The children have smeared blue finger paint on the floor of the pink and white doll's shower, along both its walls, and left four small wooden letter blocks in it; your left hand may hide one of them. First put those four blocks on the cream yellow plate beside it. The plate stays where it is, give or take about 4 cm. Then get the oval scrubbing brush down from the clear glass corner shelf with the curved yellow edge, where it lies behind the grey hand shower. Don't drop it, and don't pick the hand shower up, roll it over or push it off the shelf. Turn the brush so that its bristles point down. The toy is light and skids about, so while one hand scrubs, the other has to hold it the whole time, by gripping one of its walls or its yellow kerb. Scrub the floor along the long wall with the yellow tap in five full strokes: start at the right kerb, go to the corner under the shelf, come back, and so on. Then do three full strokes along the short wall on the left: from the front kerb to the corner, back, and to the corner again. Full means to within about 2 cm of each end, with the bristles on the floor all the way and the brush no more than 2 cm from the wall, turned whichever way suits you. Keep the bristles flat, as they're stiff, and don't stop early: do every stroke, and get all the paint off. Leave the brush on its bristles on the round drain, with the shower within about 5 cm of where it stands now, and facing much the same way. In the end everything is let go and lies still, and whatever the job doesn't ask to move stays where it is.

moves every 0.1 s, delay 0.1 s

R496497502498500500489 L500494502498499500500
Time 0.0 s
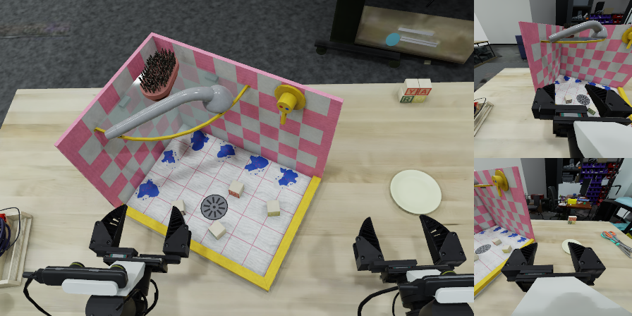C561 R567670313497508600600497503093 L447663318509502600600501491093

R492494505496500500489 L501487505496499500500
R485491507493500500467 L502472509492498499494
R484482508493502500472 L500451511492496499494
R489479508495504501487 L498449511494495499500
R492484508496505501500 L497450512494493499494
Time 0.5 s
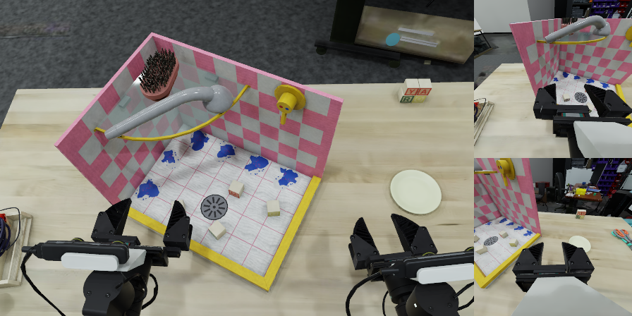C561 R559673315490521597599496511055 L450659321509517598600500491088

R490489508496505501500 L497452512492493498494
R486492508495503501500 L497449514492493498500
R485493508495503502500 L496444515493492498495
R484492509496503503500 L498444515493492498495
R483492509496503503500 L498446515494493498500
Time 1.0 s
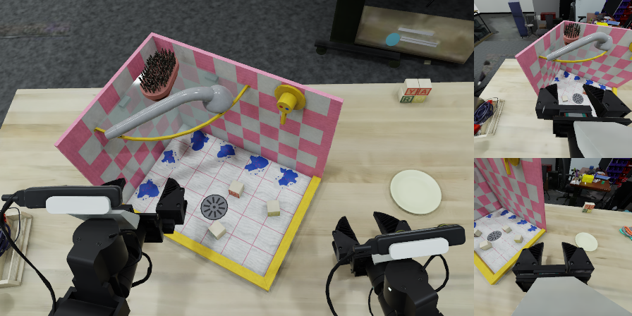C561 R551676317489534593599495513055 L450644325503536593600501496079

R481493509496503503500 L497447517494493497494
R479493510495503503500 L498447518493493496494
R481492510496503503500 L500450519495494495500
R480493510496502503500 L500453524496496493500
R478496509494501503500 L499459528495497491500
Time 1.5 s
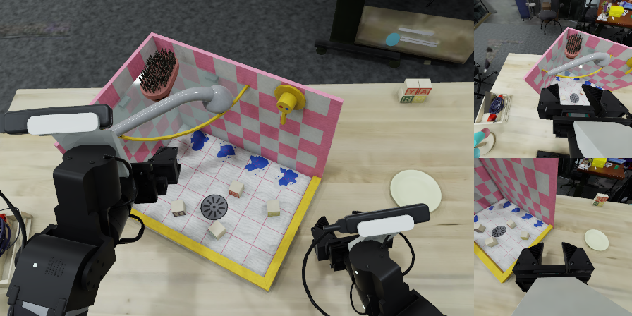C561 R542680319488547588599495516055 L451629332498552585600500502073

R478495509495501503500 L500459529498499490500
R476495509495501504500 L503462532498500488500
R475497509494501503500 L505465533497502487500
R476497509494501503500 L505467533498502487500
R471499510493500503500 L506475535497504488500
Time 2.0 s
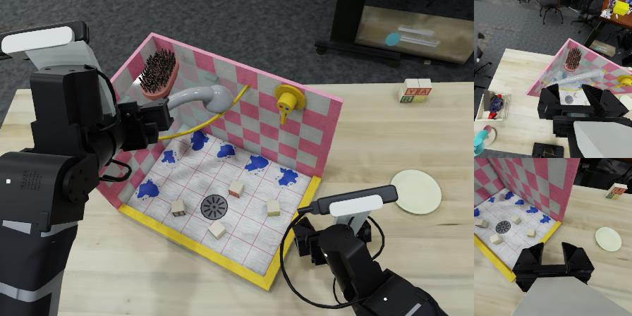C561 R533685321486558580598496519055 L450617344501562579599491506073

R466500511491499503500 L507481536496506489500
R461503510490498503500 L508494536497509493500
R462502509491498504500 L510506531498511497500
R468500507493499505500 L509509520498511499500
R473498506494499505500 L507506516499511501500
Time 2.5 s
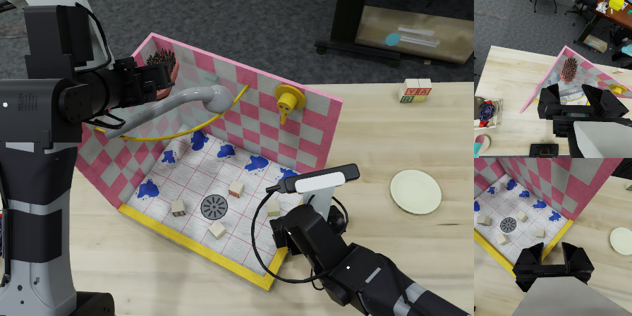C561 R522690324486570570597497523055 L452617357511569572598483502073

R476498506495499505500 L505503513501510502500
R477497506496499504500 L505503512501509502500
R480497504496499504500 L504503512501507502500
R482496504497499503500 L502504513500506501500
R484495504498500503500 L501502512501505501500
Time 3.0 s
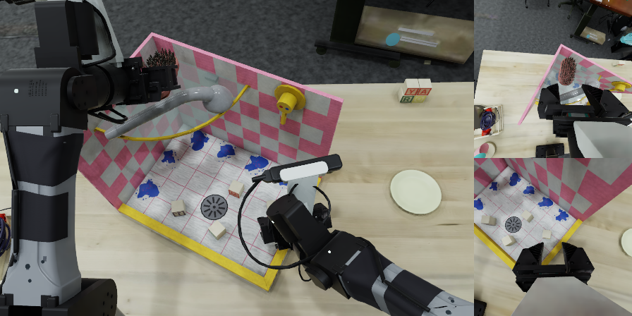C561 R516692325484575564597500524055 L454620360516571568599484493073

R484496505499499503500 L501500511501505501500
R484496505498499503500 L501499509502505501500
R484497505498499503500 L501500510502505501500
R486495504499500503500 L501500508501504501500
R489494503500500503500 L501499508501503500500
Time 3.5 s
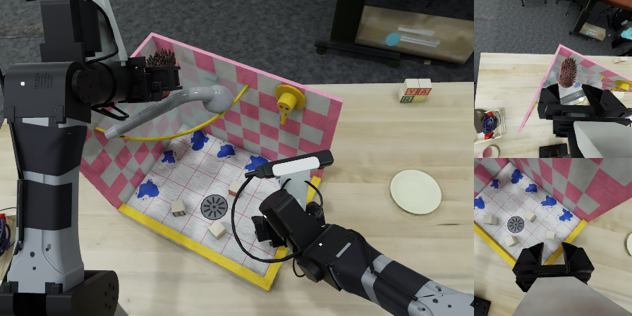C561 R513693325483577561597501525055 L454623362518572567598486489073

R491493503500500503500 L500498508
R491493504501501503500 L500495506502502500500
R492493504501501503500 L500494505503502500500
R492493504 L500494504503501500500
R494494504 L500496504
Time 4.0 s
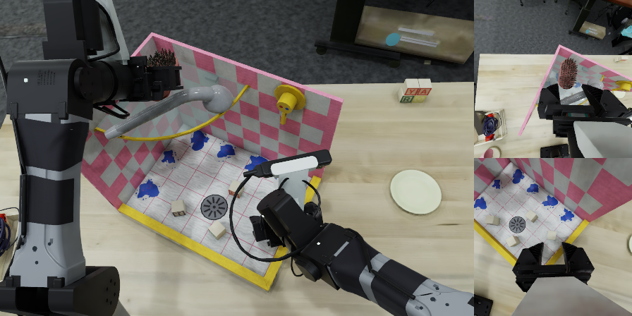C561 R512693325482577561597503525055 L455623363518573566598486488073

R496497502 L500496503
R498499501 L500497503
L500498502
hold
hold
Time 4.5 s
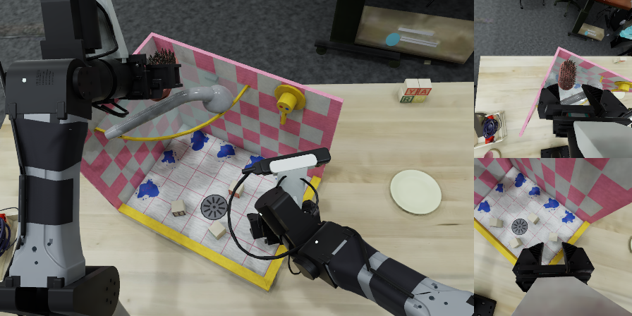C561 R510692326481577561597504525055 L455622364519571567598486487073

hold
R500504502499500499500
R499508505498501498500
R498516509497503497500
R499521513496505496500
R501523514495506496500
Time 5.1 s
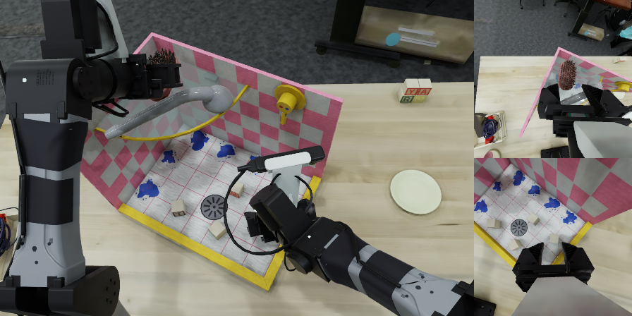C561 R509695328483579559597503524055 L455622364519571568598486487073

R502520514496506496500
R504512510498505497500
R507506508500504498500
R509501506501503498500
R509500506501503498500
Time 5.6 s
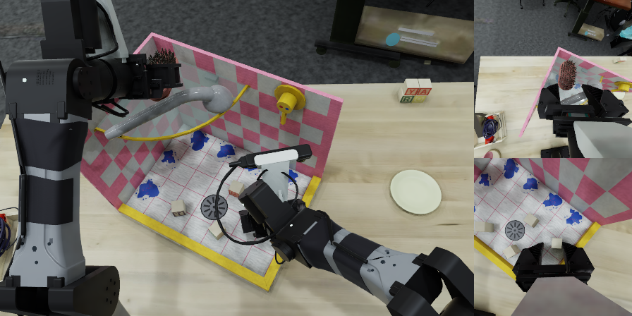C561 R506702330487582556598501521055 L455622364519571568598486487073

R509500506501503498500
R509500505501503498500
R508501504500503498463
R505501502500502499463
R503500501500501499483
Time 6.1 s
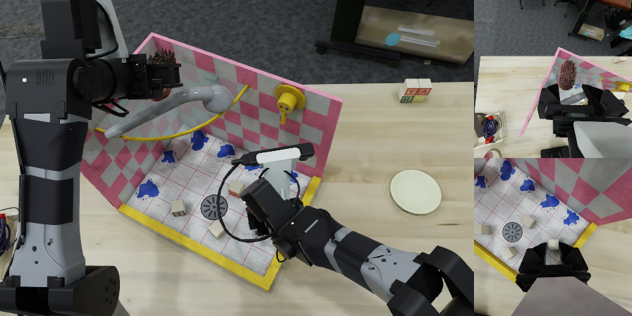C561 R508701331489582556598500519031 L455622364519571568598486487073

R502500500500500500491
R501500500500500500491
R500500500500500500491
R500494500
R500487500
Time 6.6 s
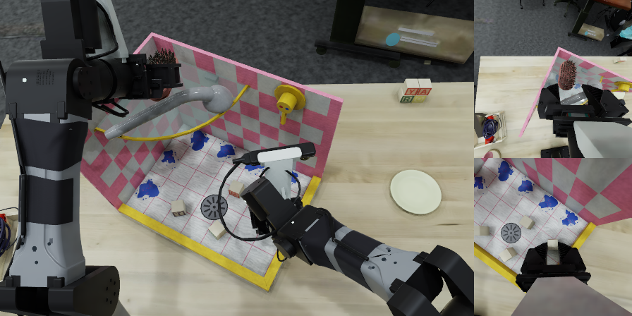C561 R509702332490582556598499518027 L455622364519571568598486487073

R506476501502500500490
R510466503504500501490
R519460505507501502490
R525457508509500502490
R532465507509500501490
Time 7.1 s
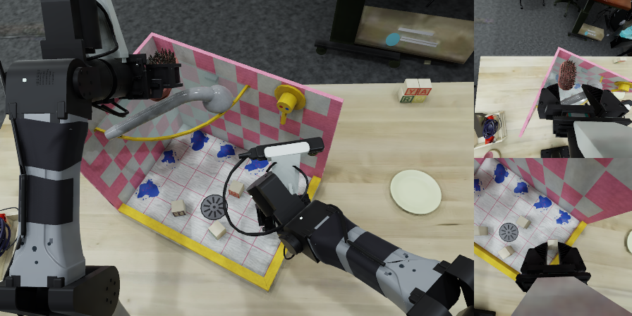C561 R514695332492582557599499516028 L455622364519571568598486487073

R538479502506500498490
R542494498503500497490
R542500498502499497490
R541502499501499498490
R537502499501498499490
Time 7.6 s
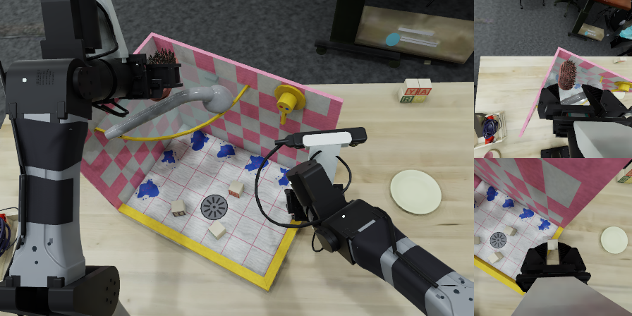C561 R531687335497577563600497508028 L455622364519571568598486487073

R534503498500497500490
R533504497500496500490
R533504497500496501490
R532504497500496501490
R531504498500496501490
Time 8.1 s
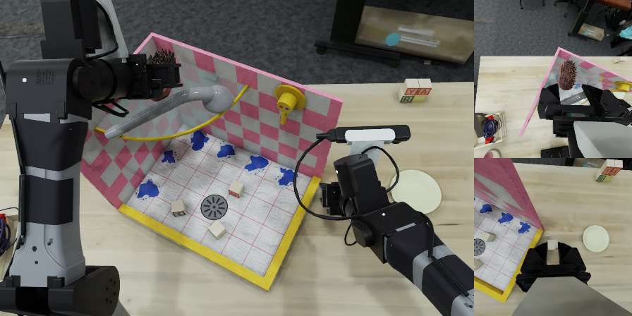C561 R550688338503576564600496501028 L455622364519571568598486487073

R529504498500496501490
R529504498500495501490
R528504498500495501490
R528503499501495501490
R527504499501495502490
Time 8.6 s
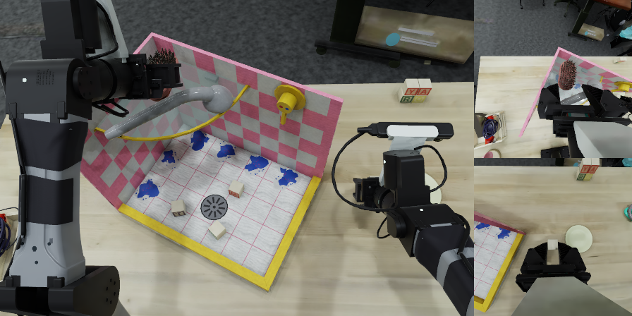C561 R568688339507576564600495495028 L455622364519571568598486487073

R527505499500495502490
R526507499500495502490
R525508501500495502490
R525508503500495502490
R522508506499494502490
